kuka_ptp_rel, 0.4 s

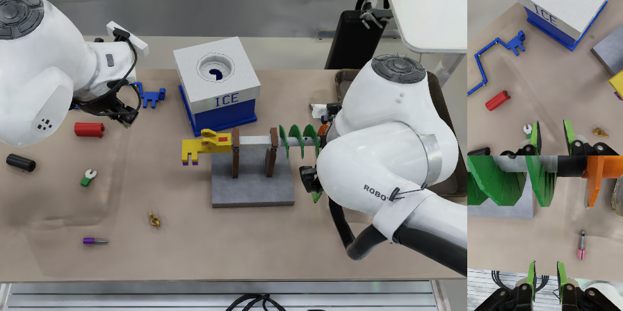R joints 13 -28 16 -148 14 119 18, 321 -201 141, -7 7 -100, 6 -100 -7, 28. L joints -22 -23 -3 -139 2 133 6, 451 206 221, 28 -9 -96, -50 -86 -7, 30. Camera -13 -7 858, 51 -2 -86, -1 -100 2

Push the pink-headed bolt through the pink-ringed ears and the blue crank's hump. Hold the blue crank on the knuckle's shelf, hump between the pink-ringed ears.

R: PTP_REL {A1 -0.77, A2 -8.15, A3 -1.39, A4 -12.52, A5 -2.77, A6 1.37, A7 -2.89}
R: GRIP(28.1)
L: PTP_REL {A1 -1.79, A2 11.44, A3 12.53, A4 11.41, A5 -6.52, A6 -4.07, A7 34.50}
L: GRIP(22.6)
